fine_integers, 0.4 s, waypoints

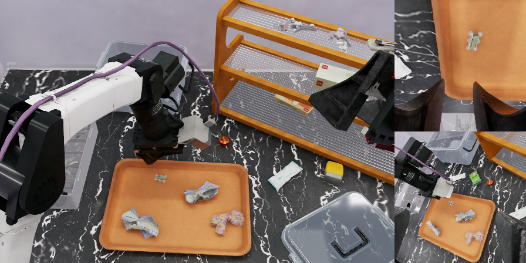R 262 -205 362, 88 43 -21, 28 -82 -49, 92. L 383 98 74, 4 -18 -98, -100 6 -5, 29. Camera -115 -3 734, 65 0 -76, 1 -100 0
26158,-20510,36171,-20716,805,-14705,9220,38312,9813,7397,20778,-22145,2348,2897

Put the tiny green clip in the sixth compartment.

26146,-20498,36178,-20715,804,-14705,9220,36667,8111,7307,18826,-23302,1457,3008
